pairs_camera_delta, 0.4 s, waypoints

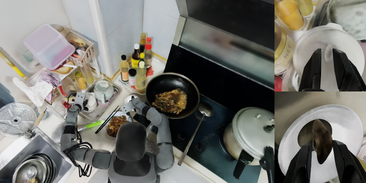R -33 84 1105, -19 11 98, -47 -88 1, 26. L -329 53 1049, 15 -38 91, 95 31 -2, 16. Camera 1017, 1 -53 -85

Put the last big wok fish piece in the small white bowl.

R: position x=+5 y=-2 z=+3 rotation rx=+0.4 ry=+0.7 rz=+0.1 grip=+9 | L: position x=+0 y=-2 z=+0 rotation rx=+0.5 ry=+0.1 rz=+0.0 grip=+11
